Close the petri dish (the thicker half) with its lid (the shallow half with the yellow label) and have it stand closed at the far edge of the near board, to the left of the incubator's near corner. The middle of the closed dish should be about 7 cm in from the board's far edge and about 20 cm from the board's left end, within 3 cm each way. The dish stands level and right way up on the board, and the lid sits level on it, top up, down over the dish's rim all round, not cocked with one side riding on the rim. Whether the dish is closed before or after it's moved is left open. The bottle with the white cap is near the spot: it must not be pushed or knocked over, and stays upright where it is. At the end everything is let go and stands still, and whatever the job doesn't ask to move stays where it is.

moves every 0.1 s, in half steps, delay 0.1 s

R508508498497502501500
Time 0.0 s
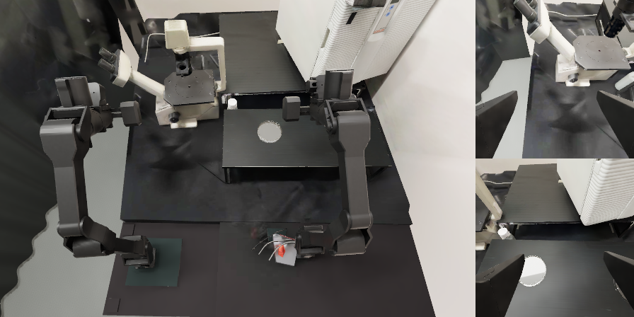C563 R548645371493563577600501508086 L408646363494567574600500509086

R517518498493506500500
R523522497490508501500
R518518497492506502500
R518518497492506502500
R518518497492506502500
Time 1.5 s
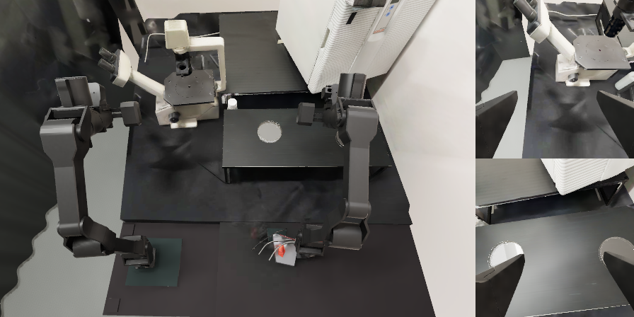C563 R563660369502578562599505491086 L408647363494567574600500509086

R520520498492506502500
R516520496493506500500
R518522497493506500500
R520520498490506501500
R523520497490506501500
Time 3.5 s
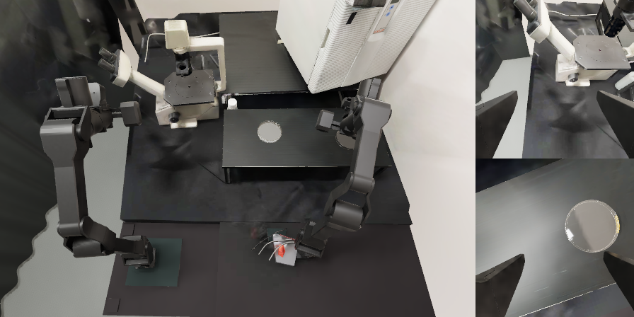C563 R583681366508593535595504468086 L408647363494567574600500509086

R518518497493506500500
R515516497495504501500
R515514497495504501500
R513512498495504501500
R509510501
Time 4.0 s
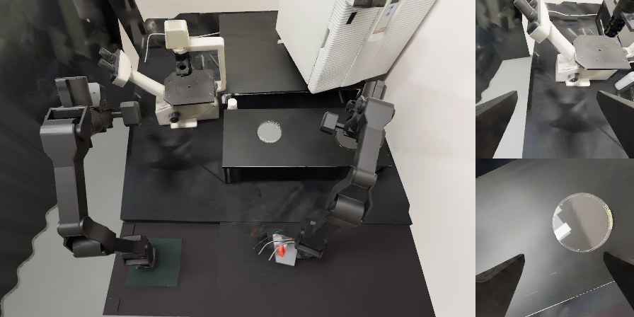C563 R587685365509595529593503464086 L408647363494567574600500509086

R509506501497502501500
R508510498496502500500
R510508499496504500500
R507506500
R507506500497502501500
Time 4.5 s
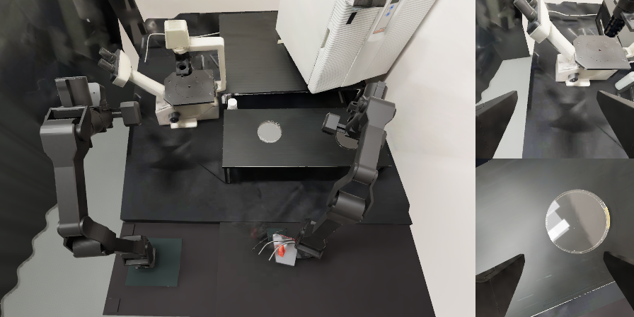C563 R589687365509596526593502462086 L408647363494567574600500509086

R505506499
R505506499497502501500
R505506499
R507504500497502501500
R505506499
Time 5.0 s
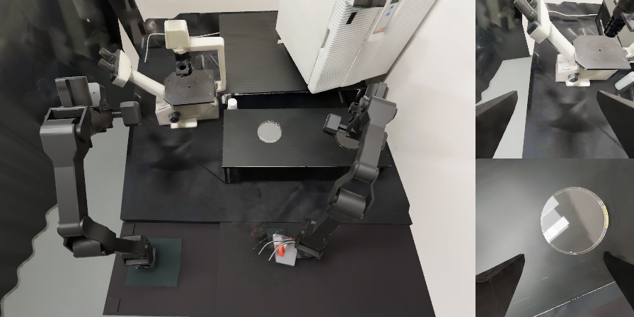C563 R590688365508597524592502461086 L408647363494567574600500509086

R507506500498502499500
R504504500498502499500
R505504499
R507506500497502501500
R507506500
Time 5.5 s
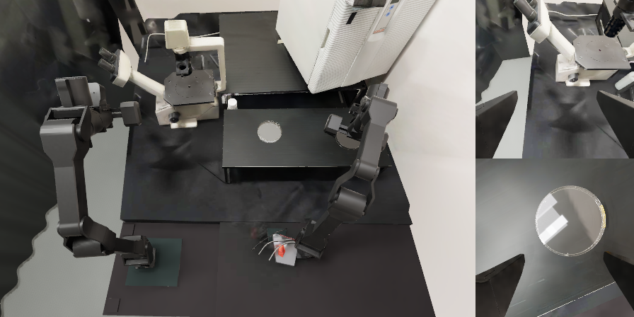C563 R592690364509597522591501459086 L408647363494567574600500509086

R504504500497502501500
hold
hold
hold
hold
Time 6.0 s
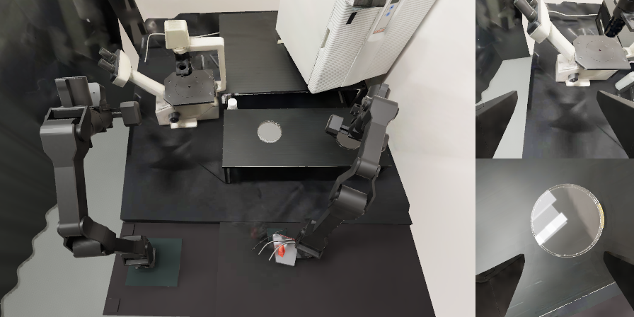C563 R593690364509598520591501458086 L408647363493567574600500509086

hold
R500504500
R503510499
R504516498
R504516498
R503512499
R503510499500502500500
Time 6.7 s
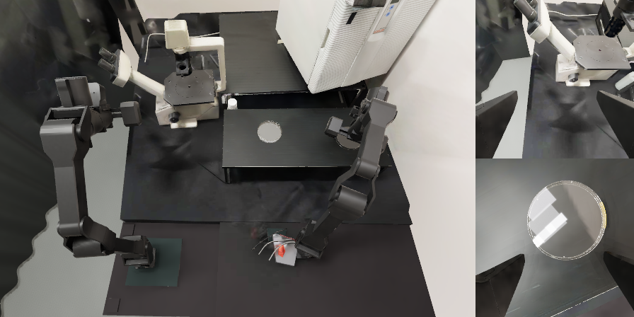C563 R593693364509598520591501458086 L408647363493567574600500509086

R502508501
R502510501
R502508501
R503508499
R503508499
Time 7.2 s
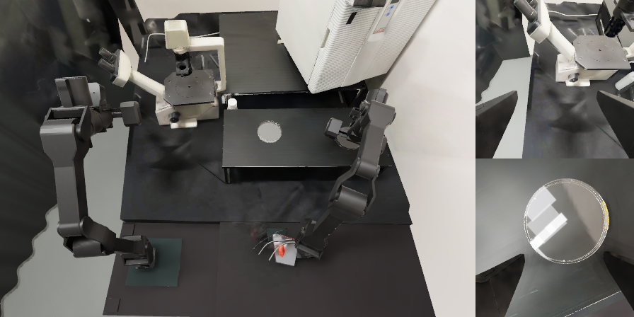C563 R594695364509597521591501458086 L408647363493567574600500509086

R502510501
R502508501
R502504504
R504504505
R503504506
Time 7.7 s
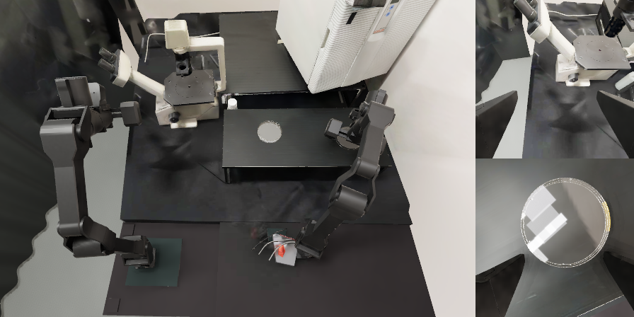C563 R594697365509597520590501457086 L408647363493567574600500509086

R503504506
R503504506
R504502505
R501502503500502500495
R500500500500502500495
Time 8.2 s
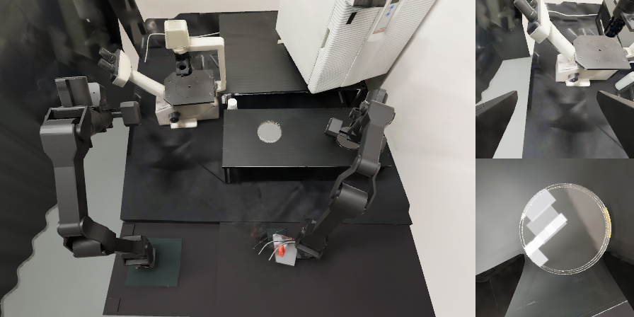C563 R595697366509597521590501457083 L408647363493567574600500509086

R500502500500500500492
R500502500500500500492
R500500500500500500492
R500500500500500500492
R500500500500500500495
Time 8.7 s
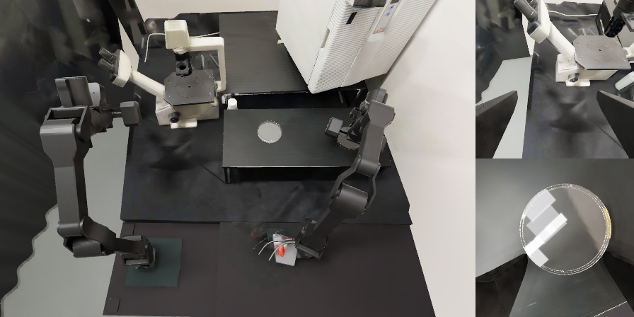C563 R595697366509597521590501457079 L408647363493567574600500509086

R500500500500500500495
R500500500500500500506
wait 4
R495488501
R488480500500498500500
R488478500
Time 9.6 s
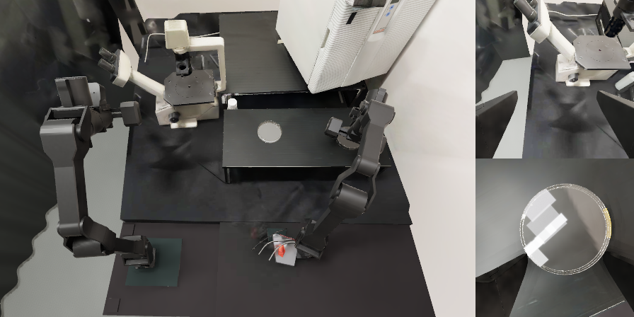C563 R594696366509597521591501458080 L408647363493567574600500509086

R485480503500494500500
R479480504500492500500
R476480505501494498500
R476482502501494498500
R477482503500494500500
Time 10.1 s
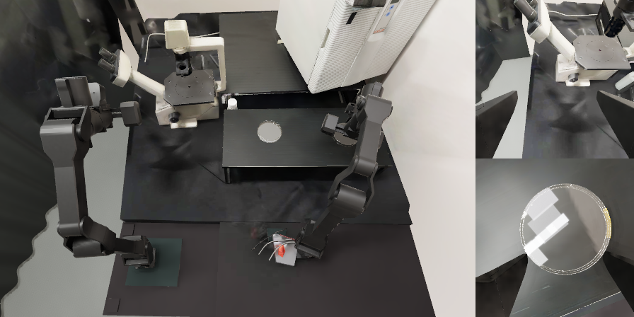C563 R589691367508597521593500462080 L408647363493567574600500509086

R487488502
R485494503500494500500
R477498503500492500500
R469498505500490500500
R468496502500490500500
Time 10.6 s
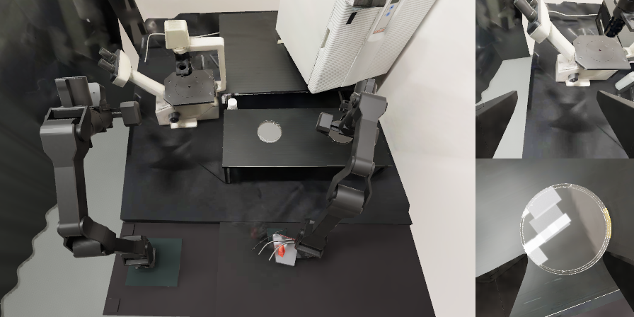C563 R583689367507598521595500468080 L408647363493567574600500509086

R470498503500490500500
R470496503503490499500
R470498503500490500500
R480498502500494500500
R480498502500492500500
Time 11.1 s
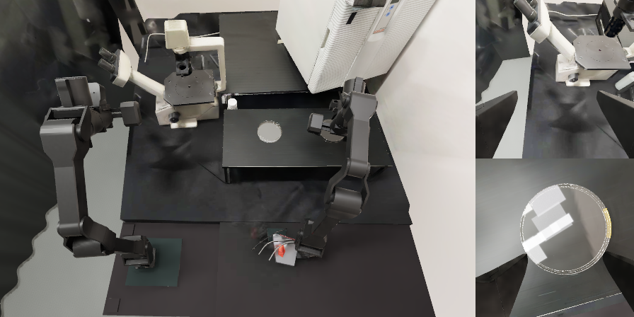C563 R576689368505598521597500476080 L408647363493567574600500509086

R476500502500492500500
R470500503500490500500
R470500503500492500500
R472500504500492500500
R470500503502492501500
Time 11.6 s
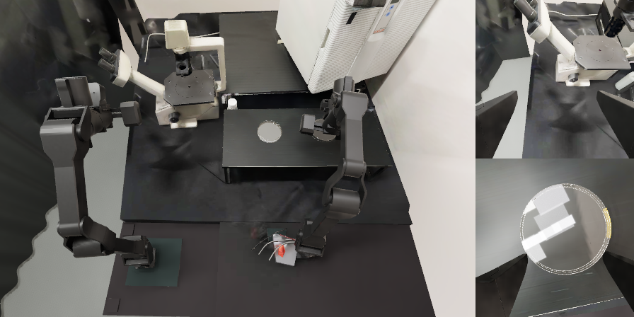C563 R570689369504598522599500483080 L408647363493567574600500509086

R470500503502490501500
R478500501500492500500
R477500503501492498500
R475498504501492498500
R470500503500492500500
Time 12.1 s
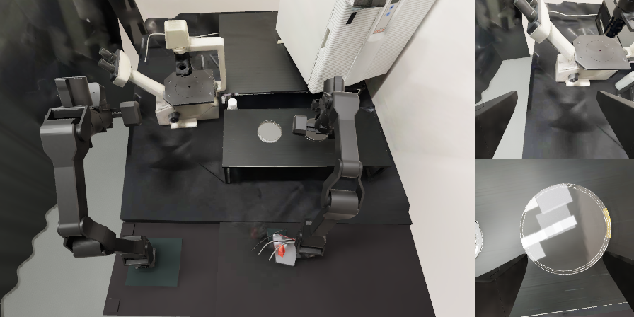C563 R564689369502597522599500490080 L408647363493567574600500509086

R472500504500492500500
R470500503500492500500
R470500503500490500500
R469500505500490500500
R479500504500494500500
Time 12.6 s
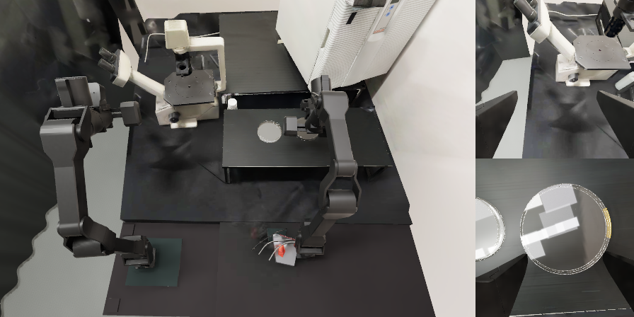C563 R555689370500597522600500498080 L408647363493567574600500509086

R480498502500494500500
R475498504502492501500
R469500505502490501500
R470500503500492500500
R470500503500492500500
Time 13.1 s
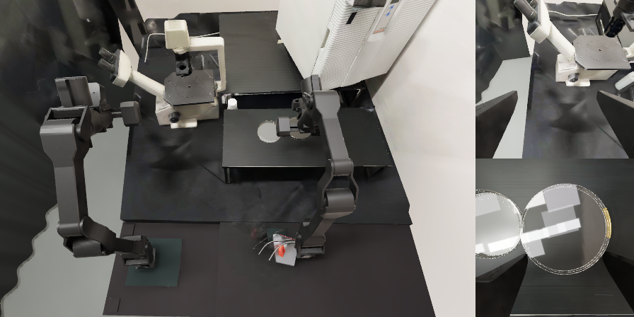C563 R549689370498597522600500505080 L408647363493567574600500509086

R470500503500492500500
R470500503500490500500
R478498506501492498500
R478500506500492500500
R475502504500492500500
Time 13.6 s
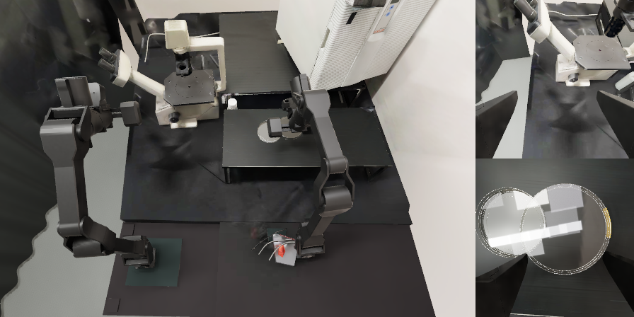C563 R543689371497597522599500512080 L408647363493567574600500509086

R471500502500492500500
R473498503500492500500
R479500504502494501500
R480500502500494500500
R482500503500494500500
